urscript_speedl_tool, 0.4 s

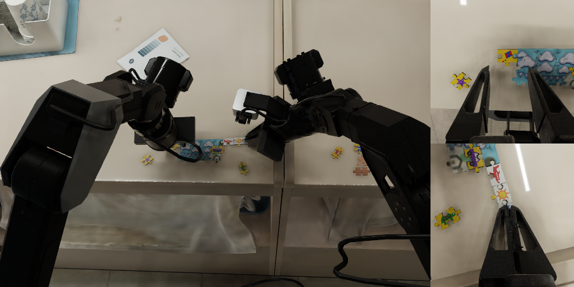R -4 848 430, -62 76 18, 27 0 96, 0. L -149 833 418, 1 98 20, 100 -1 0, 33. Camera 862, -8 89 44, 100 8 0

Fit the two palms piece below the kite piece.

speedl(in_tool([0.000, 0.000, 0.000, 0.00, 0.00, 0.00]), a=5) # right
rq_move(255) # right
speedl(in_tool([0.004, -0.001, -0.002, -0.01, 0.00, -0.02]), a=5) # left
rq_move(165) # left
